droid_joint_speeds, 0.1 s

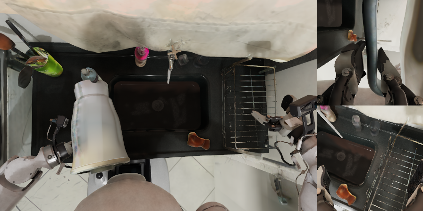R joints 24 26 12 -117 14 -18 62, 361 -447 533, 76 31 -57, 37 -93 -1, 121. L joints 132 -29 -102 -138 -41 -3 -28, 258 114 367, 42 -88 -21, 10 -18 98, 16. Camera 306 -8 1079, 8 -14 -99, -1 -99 14

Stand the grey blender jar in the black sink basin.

[0.00, 0.00, 0.00, 0.00, 0.00, 0.00, 0.00, 0.00, -0.63, 0.09, 0.75, 0.00, -0.31, 0.34, 0.18, 1.00]
